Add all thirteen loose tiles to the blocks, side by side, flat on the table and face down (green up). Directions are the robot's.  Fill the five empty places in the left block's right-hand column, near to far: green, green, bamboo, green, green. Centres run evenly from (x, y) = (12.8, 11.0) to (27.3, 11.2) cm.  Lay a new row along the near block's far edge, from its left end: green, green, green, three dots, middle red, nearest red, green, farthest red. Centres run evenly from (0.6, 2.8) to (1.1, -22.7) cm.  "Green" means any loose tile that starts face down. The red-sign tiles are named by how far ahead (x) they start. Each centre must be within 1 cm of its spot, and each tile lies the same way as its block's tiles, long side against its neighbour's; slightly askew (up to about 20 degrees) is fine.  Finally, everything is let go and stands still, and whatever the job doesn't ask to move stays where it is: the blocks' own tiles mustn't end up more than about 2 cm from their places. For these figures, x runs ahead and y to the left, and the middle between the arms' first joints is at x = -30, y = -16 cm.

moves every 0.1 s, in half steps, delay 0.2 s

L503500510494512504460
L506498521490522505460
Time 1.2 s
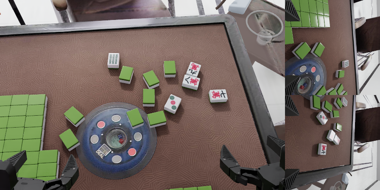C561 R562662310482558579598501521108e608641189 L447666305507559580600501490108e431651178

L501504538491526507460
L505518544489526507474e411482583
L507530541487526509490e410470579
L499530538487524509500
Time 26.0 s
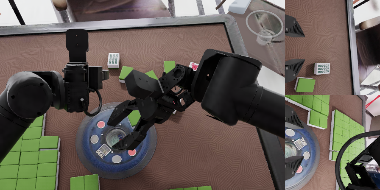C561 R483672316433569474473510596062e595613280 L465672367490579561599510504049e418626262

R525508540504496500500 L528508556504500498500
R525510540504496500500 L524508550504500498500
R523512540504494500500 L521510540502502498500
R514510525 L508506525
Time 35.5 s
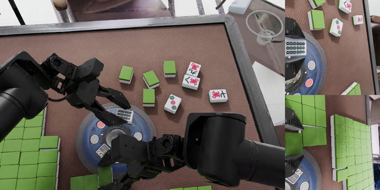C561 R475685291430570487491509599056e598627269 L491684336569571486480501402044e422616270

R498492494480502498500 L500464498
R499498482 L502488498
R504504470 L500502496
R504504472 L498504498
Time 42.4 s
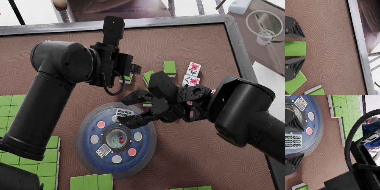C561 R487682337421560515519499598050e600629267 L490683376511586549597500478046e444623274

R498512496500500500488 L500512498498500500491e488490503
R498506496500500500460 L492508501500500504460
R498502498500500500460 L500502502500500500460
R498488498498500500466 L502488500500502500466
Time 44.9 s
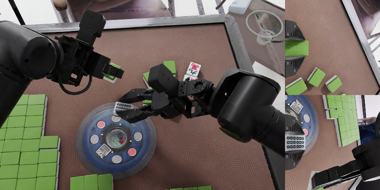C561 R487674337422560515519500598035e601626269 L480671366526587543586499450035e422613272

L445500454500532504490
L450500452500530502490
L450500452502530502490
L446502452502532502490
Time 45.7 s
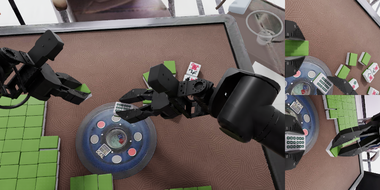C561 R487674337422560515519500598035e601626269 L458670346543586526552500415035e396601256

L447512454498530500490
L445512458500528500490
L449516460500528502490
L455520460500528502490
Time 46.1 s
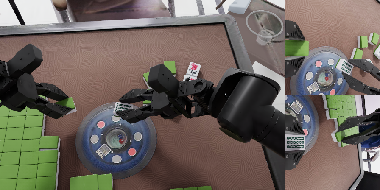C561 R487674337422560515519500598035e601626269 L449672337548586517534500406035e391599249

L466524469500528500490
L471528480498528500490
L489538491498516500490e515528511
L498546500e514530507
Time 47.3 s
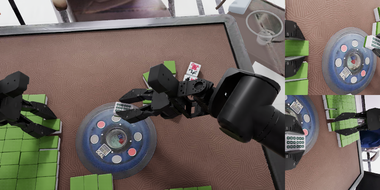C561 R487674337422560515519500598035e601626269 L438686329550587504508500400038e393606250

L508484507462498497500
L506488506462498497500
L505496492478498498500
L501502482
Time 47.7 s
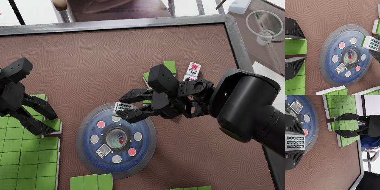C561 R487674337422560515519500598035e601626269 L439683328551584483506476403042e400606258

L498502474
L504502476
L505498486
L500494496
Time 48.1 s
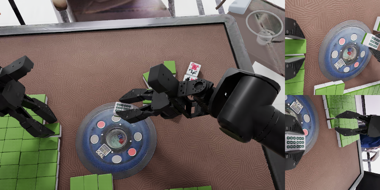C561 R487674337422560515519500598035e601626269 L439683325552583479507471405042e401606259

L500472504510500501500
L499450510520498502500
L501460508514500501500
L506484502
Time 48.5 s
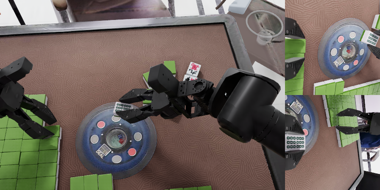C561 R487674337422560515519500598035e601626269 L439680325551584482507475403042e398605257

hold
hold
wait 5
R500496500487504509490 L506490500507492490525
R502490500475508516490 L510480501511486481525
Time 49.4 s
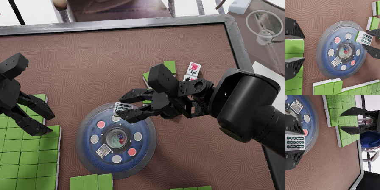C561 R487674337422560515519500598035e601626268 L440676325551585485507479402042e395603253

R510488507469512518490 L514474497512486479519
R510486507467512518490 L528470498513488481507
R511486509469512518490 L536470499513488481500
R511486509469512518490 L534472499512486479500
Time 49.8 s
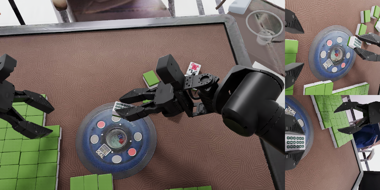C561 R487672336416553509523520595035e600627268 L443672326562579497514485402066e391603247

R514486507467510518490 L536474499514486479500
R514484507466510519490 L536476499514486479500
R513486511469512518490 L538476497512488479500
R513488509469512518490 L538478497511488481500
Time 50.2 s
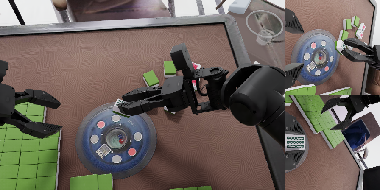C561 R488668337410543504525545586035e599629268 L450666327573568511522492403066e386603240

R514486507469512518490 L538478499513486481500
R514488507467512518490 L538480497514486479500
R513488509466512519490 L538482497512488479500
R513488509466512519490 L540482497512488479500
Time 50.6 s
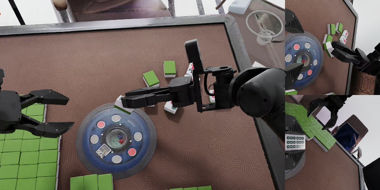C561 R490664338405531502523566571035e597630267 L459661327580554525532498405066e384603234

R515488507467512518490 L540480499512486479500
R514486507469510518490 L538484497511486481500
R514486507469510518490 L540486497511486481500
R514488507467512518490 L540486497512486479500
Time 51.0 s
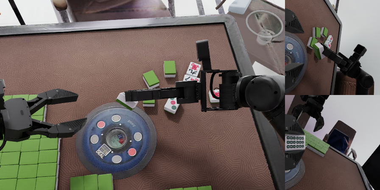C561 R492660339402518504518584552035e596632267 L467656328584539538541501409066e383605230

R514488507466512519490e485520487 L542486497512488479500
R514488505466512519490 L544486497510488479500
R512486507466512519490 L544486499510488479500e514542497
R514486505468510520490 L544488501512488479500e520550500
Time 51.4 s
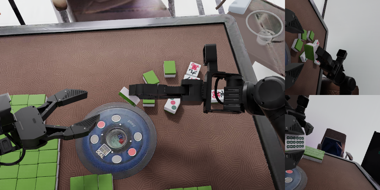C561 R494657341401507508509595529035e593634265 L475652329584522550551503414066e384609229

R512486503468510520490 L544486505512486477500
R512488503467510518490 L542488507512486477500
R506490498467510518490 L535494511512486479500
R500490494466512519490 L531500512512486479500
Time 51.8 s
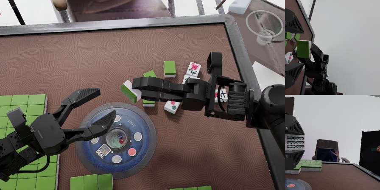C561 R496653342401496515497600506035e591638262 L484648330581504559559502419067e389618230

R491496487481508513490 L527506518505490488500
R487500481496502504490 L526512522
R493498489 L520506524
R498498496 L520504522
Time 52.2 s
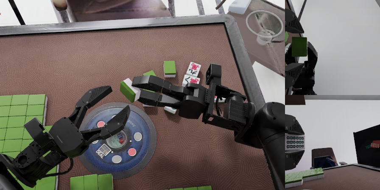C561 R495651340403490523487599489035e589643256 L491648333576492565565500424067e395627233

L511502515500500500486
L505500510500500500486
L500500506500500500460
L500498502500500500460
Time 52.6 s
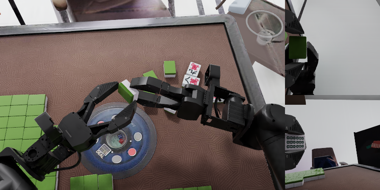C561 R494650339403490522487599490035e589644255 L494649336576492565565500424060e398630236

R500500498498500500514 L500498502500498500460
R500500498500500500510e512494503 L500498500500498500460
R506502504500500500521e513490509 L496498498500500500460
R511510509500498498515 L494498496
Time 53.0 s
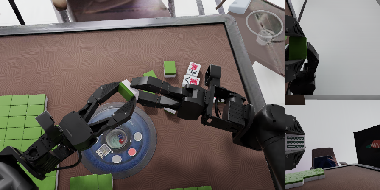C561 R494650340403489523486598489038e589644255 L495649337576492565565500424049e398630236

R521508518500500500510 L486498493
R528512524 L483494487
R527512520511496487509 L471498486490492503490
R521512516524492476508 L465502487477486508490
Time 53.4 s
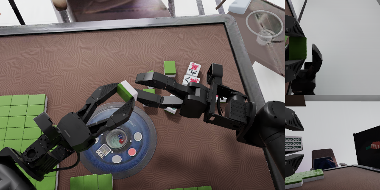C561 R497651342403488523485598489055e591641258 L493649336576492565565500424049e397628235

R525510514528492474506 L455508487473486510490
R529516512528492474500 L447510488473486510490
R529520508528492474500 L440516493473484512490
R527520508528492474500 L442516496475484512490
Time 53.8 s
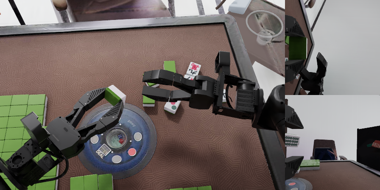C561 R502654345401500517500600505062e594635263 L484652334569508572572492431049e389620229

R528522506528490474500 L444516502475484510490e478460472
R528522506528490474500 L442518504475484510490
R528522506528492474500 L442520504475484512490
R528526502528492474500 L442524504475484512490
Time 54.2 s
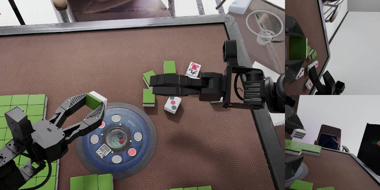C561 R508658346402515512517595525062e599630266 L472657334559529576581486443049e383610224

R528528500526492474500 L443520508475484512490
R526528502526492476500 L443522508475484512490
R526526502528490476500 L443520510475484512490
R526528500528490474500 L441526510475484512490
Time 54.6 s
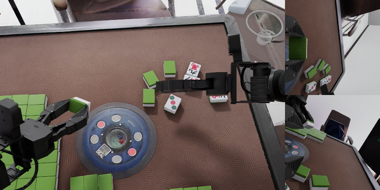C561 R513663347405530511532584545062e604627266 L460664334546549574588483456049e381604222

R524528500528492474500 L447522512475484512490
R524530498528492474500 L455520511475484512490
R522532496526492474500 L469512510477484510490
R520528498526492474500 L473510510475484510490
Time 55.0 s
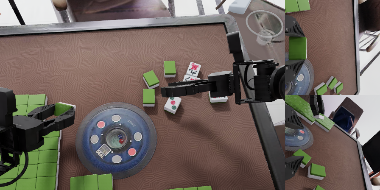C561 R518668347411543513542566563062e609625265 L449671335533567566594483470049e381602224

R516522497526490474500 L481504509475484512490
R514518497526490474500 L483498511475484512490
R510518499528492474500 L487500509475484510490
R508518499526492478500 L487502511479484510490
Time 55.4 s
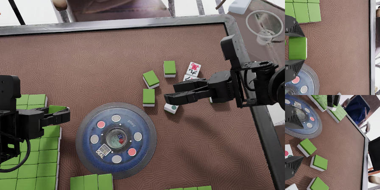C561 R521674347420558519548541578062e613623262 L444675335518583552598487486049e384605232

R504516494515494485500 L493500508487492507490e520520530
R506516496513494485500 L494506504485492507490e520518530
R508516501519494481500 L492510501479486508490
R506510500517496483500e505504492 L496506504483490507490
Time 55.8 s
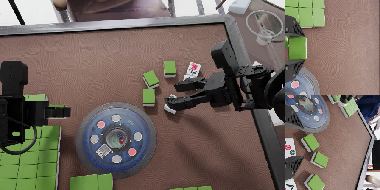C561 R522676347426564524548525584062e615622261 L442676335509590543600492495049e388608240

R504510498517494481500 L496508504483490507490
R504512498524492480500 L492510501477486510490
R502510496515494485500 L498508502483490507490
R502508496504498494500 L498502504496496502490
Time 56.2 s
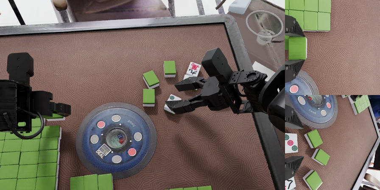C561 R523678348434569531547506588062e616623260 L441678335501595530600498505049e393610247

R504504502 L496500500
R504502502
R504504500
R504504500
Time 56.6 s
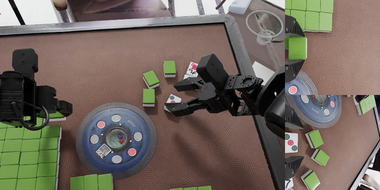C561 R523678348436570532545500589062e616622260 L442678336499597526600500507049e395610251

R506504500
R504504500
R504504500
R504504500
R504504500
R504504500
R504504500
R504502500
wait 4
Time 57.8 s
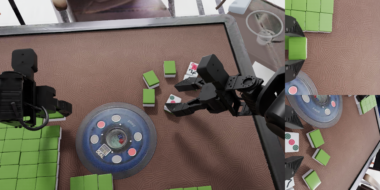C561 R523679348436570533545500589062e616622260 L441678336498597526600500507049e395610250

R500510500 L498522500
R500518500500504500500 L496544500
R498522498 L499546492
R496516496 L505536484
R498512500 L505524488
R498514500 L500516494
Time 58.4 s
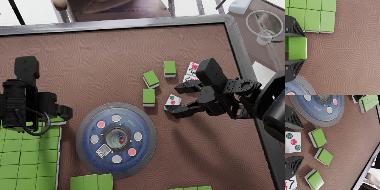C561 R524682348437570534547499588062e616623259 L440685335498597526600500508049e395612249

R496516500 L500508500500500500514
R496518498 L500504500500500500508
R498512498498498500490 L502494500499500518507
R498508498498498500490 L502486500497500534500
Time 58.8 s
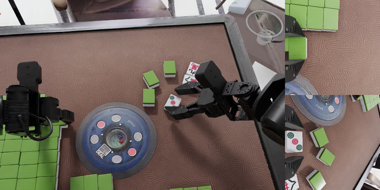C561 R524684348437570534547499588062e615624259 L441688334498597526600500508052e396613249

R498500504500500500460 L511484511497504538500
R496496502502500500460 L502486520497502538500
R498496502502500500460 L491492513498502520500
R496496500500500500460 L480498504e490472505
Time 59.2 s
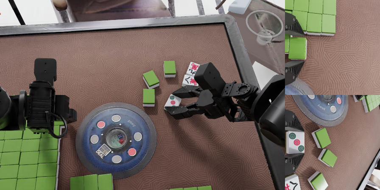C561 R524686347437571533547500589049e615625259 L440685335475594524597524508056e400614255

R498490500500500500460 L468500500e480468496
R496482502 L474498500
R498468504 L492496499
R498460506 L498492500
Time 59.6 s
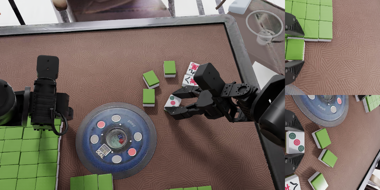C561 R524686347438571533547500589049e615624259 L436685336470593523596529507056e401611257

R498468506 L500492500e496478506
R498464506 L504472502501500492500e484466499
R500454502 L508450503501500482500
R498460506 L504464506503500486500
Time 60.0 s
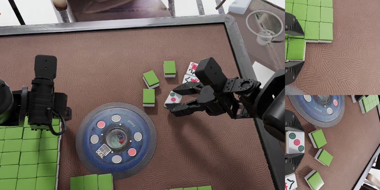C561 R524681347438571533547500589049e616623260 L436683335472593523596527507056e400608257

R498480506 L500486506
R498494502
R498494502
R498494502
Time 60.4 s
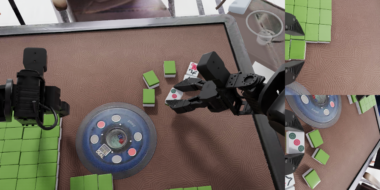C561 R524676347438571533547500588049e617621260 L436678336478595524598520508056e397605256

R498496502
R498496502
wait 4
R498496500492500505490 L506490498510512507511
R498492498483502511490 L512482497519524511511
R502486502481502513490 L525480488521528510509
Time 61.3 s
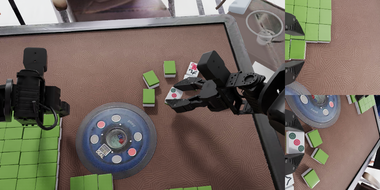C561 R523675347437571532546501589049e616621261 L436677336478594526597521506057e397605255

R500482500481502513490 L533478484521528510500
R500482500481502513490 L539480483521528512500
R498482498481502513490 L541482483521528512500
R500484496481502511490 L542486481521528510500
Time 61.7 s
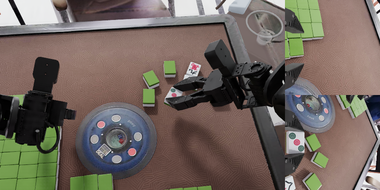C561 R523672346431569523546518587049e615620263 L441672335477586545595530491067e393604250

R498484496481502511490 L540488481521528510500
R498484496481502513490 L540490479519528511500
R498484496479502512490 L542490479519528511500
R498484496479502512490 L542492479521530512500
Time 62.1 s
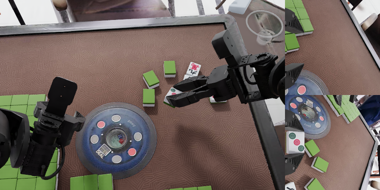C561 R522669344425565514545534583049e613619265 L449668333481575564589541478067e391605247

R496482496481502513490 L542492477519530511500
R498484494481502511490 L542494475519528511500
R499486492481502513490 L542492479519528511500
R496484494481502513490 L542498477519528511500
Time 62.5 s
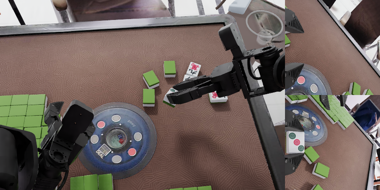C561 R522666343420560505542549576049e611618267 L458664330490561578579553468067e389606243

R499486492479502512490 L540494479519528511500
R495484492479502512490 L542498475517528511500
R496486494481502511490 L540494479519526511500
R497484492481502513490 L540500477519526511500
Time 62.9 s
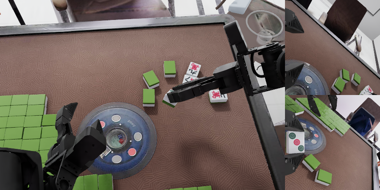C561 R521662340415552497537565566049e609617270 L468660328505545589564567463067e388607240

R497484492479502512490 L542498479519528511500
R497488492479502512490 L542500477517528511500
R495486492481502513490 L540496479519528511500
R497488490479502512490 L540496481519528511500
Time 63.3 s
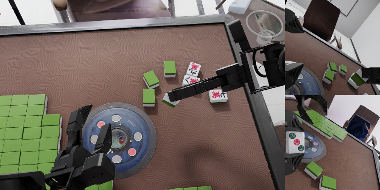C561 R521660338411544492532576557049e607617272 L476658325518532593552577463067e387608238

R497486492479502512490 L538498481519526511500
R495486492481502513490 L537498485519526511500
R495486490481502513490 L537500485519526513500
R495488490479502512490 L535500487521526514500e498504494
